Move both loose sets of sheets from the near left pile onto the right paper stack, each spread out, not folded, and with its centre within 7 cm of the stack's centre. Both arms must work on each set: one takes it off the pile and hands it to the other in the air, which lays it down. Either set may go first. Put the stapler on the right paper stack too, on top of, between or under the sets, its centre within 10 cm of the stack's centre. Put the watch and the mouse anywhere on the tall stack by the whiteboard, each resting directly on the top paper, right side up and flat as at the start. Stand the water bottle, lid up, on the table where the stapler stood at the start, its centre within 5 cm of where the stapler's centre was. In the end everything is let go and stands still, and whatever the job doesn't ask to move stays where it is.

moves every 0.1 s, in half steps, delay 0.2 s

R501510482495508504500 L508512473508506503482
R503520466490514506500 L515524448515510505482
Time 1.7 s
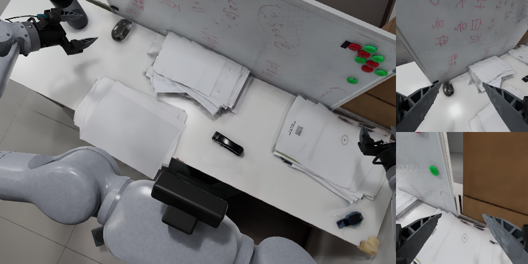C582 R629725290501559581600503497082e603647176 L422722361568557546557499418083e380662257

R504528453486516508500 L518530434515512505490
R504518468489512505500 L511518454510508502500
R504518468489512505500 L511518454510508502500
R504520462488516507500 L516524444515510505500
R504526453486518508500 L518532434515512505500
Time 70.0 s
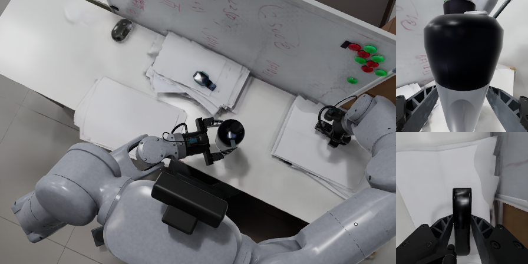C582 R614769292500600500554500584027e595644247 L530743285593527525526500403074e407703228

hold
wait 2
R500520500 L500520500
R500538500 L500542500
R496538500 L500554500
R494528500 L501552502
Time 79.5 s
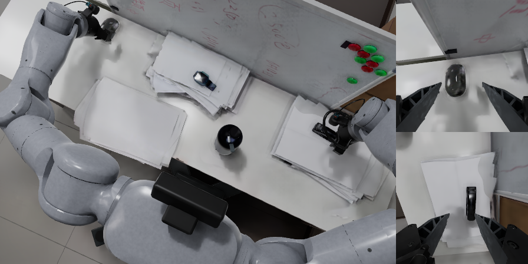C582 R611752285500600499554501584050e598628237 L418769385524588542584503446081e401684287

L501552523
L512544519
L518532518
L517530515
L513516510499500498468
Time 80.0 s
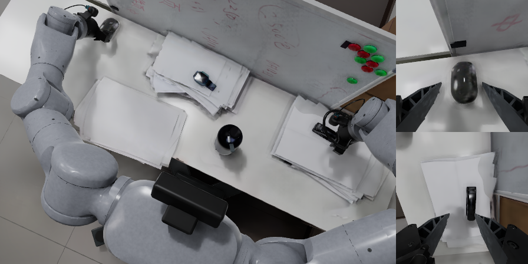C582 R611752285500600499554501584050e598628237 L415778389524586544583504445081e410687292

L509506505499500498468
L503500501500500500481
L506502498500500500490
L504502498500500500490
L499502498500500500490
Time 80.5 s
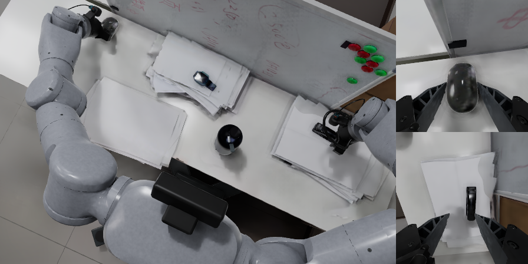C582 R611752285500600499554501584050e598628237 L417782391525586544584504445061e417688298

L502500499
L502500499
hold
hold
L499484498
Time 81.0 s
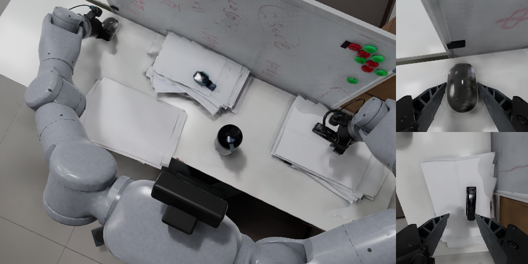C582 R611752285500600499554501584050e598628237 L417782391525586544584504445061e416688297

L501468497
L506442500
L513424499
L509448501
L501480502
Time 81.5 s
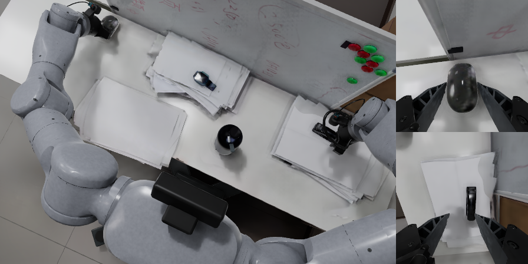C582 R611752285500600499554501584050e598628237 L418777390524587543584503446061e410687293

hold
L501496502
L502496504
L500496504
L500496504
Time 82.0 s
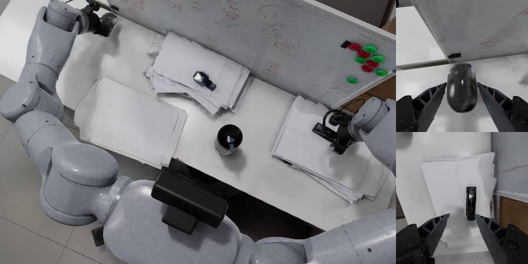C582 R611752285500600499554501584050e598628237 L419771390525587544583504445061e405685290

hold
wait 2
L528470484
L558440467
L569444463
L563464463
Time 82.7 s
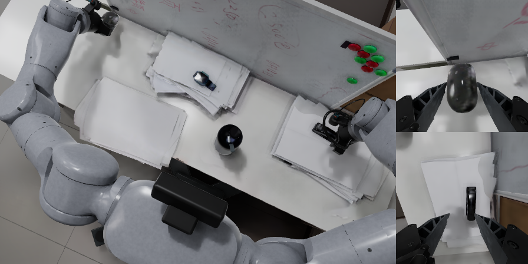C582 R611752285500600499554501584050e598628237 L422766388524586544584504446061e403684288

L558476463
L561484464
L564492462
L568496461
L570498460
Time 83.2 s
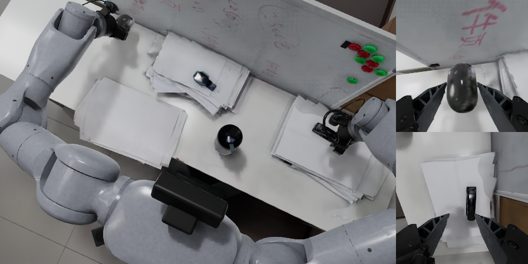C582 R611752285500600499554501584050e598628237 L438758380524586544584505446061e396683281

L570500460e503512492
L570502460e505510496
L566504460
L569504458
L571504457
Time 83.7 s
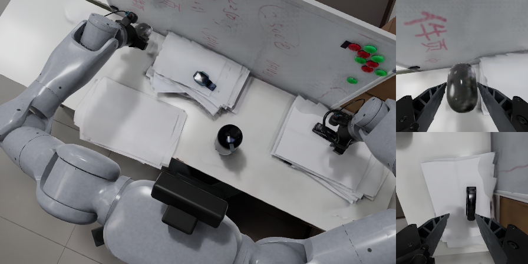C582 R611752285500600499554501584050e598628237 L454757371524586545584505446061e397687278

L570502460e513516501
L572502459e513512505
L568502461
L570512460
L570522460
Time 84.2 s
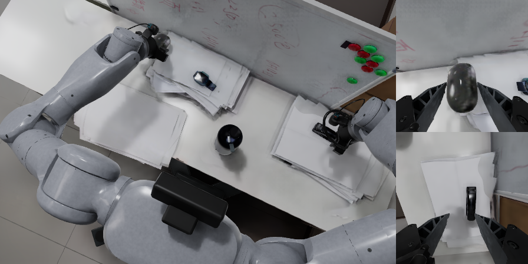C582 R611752285500600499554501584050e598628237 L470757362524586545584505446061e402693277

L550520470e514504512
L535530479e502490521
L521540487
L512542488
L508532492
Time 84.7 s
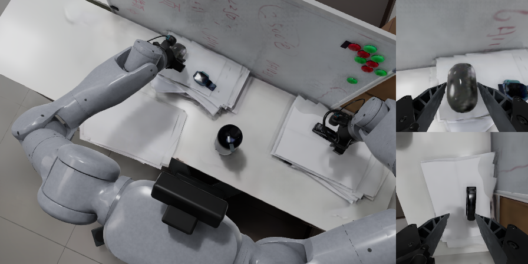C582 R611752285500600499554501584050e598628237 L482761356525586545584504446061e406697278

L503516497e497488514
L504506494e495486513
L498500501499500503522
L501502497498500501522
L501504497500500500514
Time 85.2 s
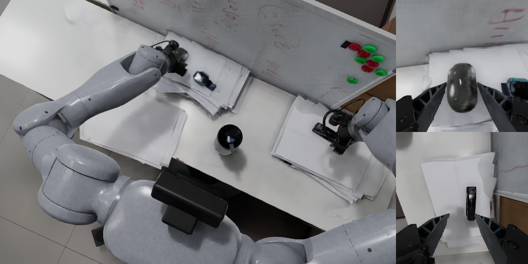C582 R611752285500600499554501584050e598628237 L483767355525586544584504446064e407696279

L502504495
L502504495
hold
hold
hold
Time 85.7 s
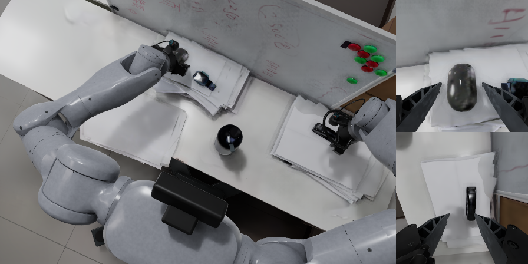C582 R611752285500600499554501584050e598628237 L483767355524586544584504446081e407696279

hold
L494480490
L487460479
L480450478
L479452476e458454502
L477456466e452442505
L470460460
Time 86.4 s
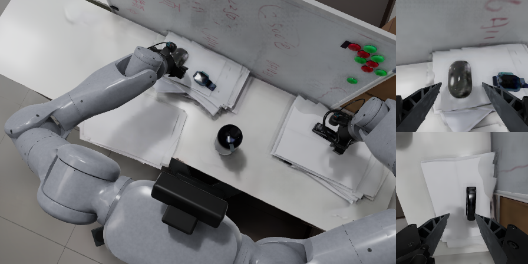C582 R611752285500600499554501584050e598628237 L482762351525587543584503446081e403694278

L476474464
L483482481
L488486488
L490488491e485470506
L491490495e488470507
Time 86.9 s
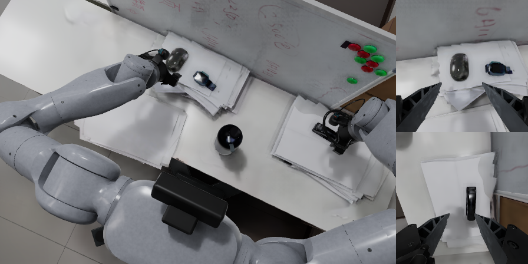C582 R611752285500600499554501584050e598628237 L477754341525587543584504445081e394683277

L491492495
L495492493
L494494492
L494492496
L494494502
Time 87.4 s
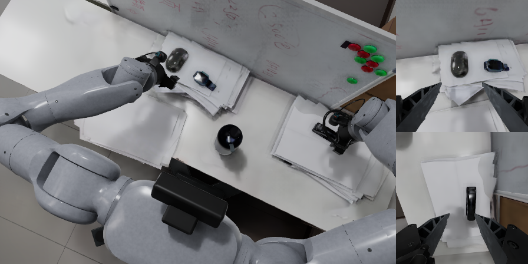C582 R611752285500600499554501584050e598628237 L476752339525587543584504445081e391678277

L498494505
L500496504
L500496504
L500496504
L500496504
L500496504
L499498503
hold
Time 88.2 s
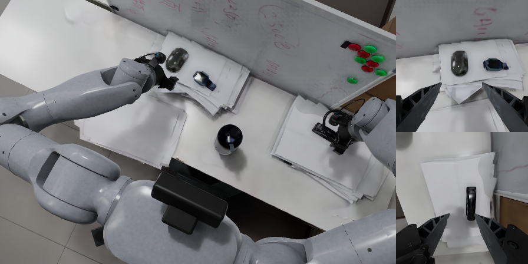C582 R611752285500600499554501584050e598628237 L475752338524587544584504446081e391677277

hold
hold
hold
hold
hold
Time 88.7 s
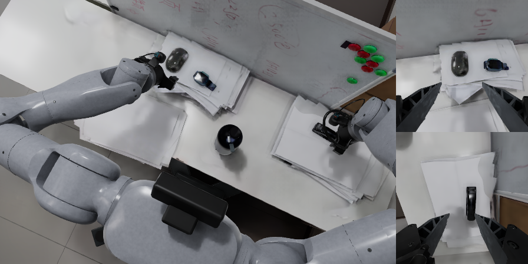C582 R611752285500600499554501584050e598628237 L475751338524586544584504446081e391677277

hold
hold
hold
hold
hold
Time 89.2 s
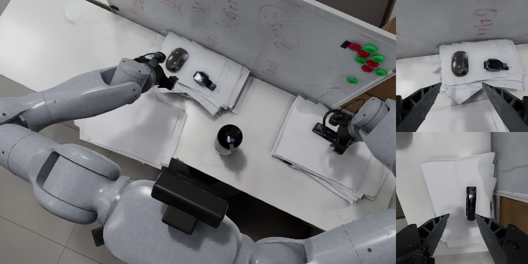C582 R611752285500600499554501584050e598628237 L475751338524586544584504446081e391677277

hold
hold
hold
hold
hold
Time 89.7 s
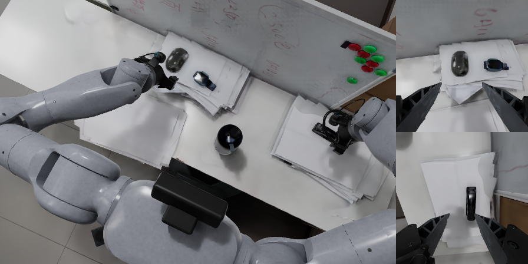C582 R611752285500600499554501584050e598628237 L475751338524586544584504446081e391677277

done
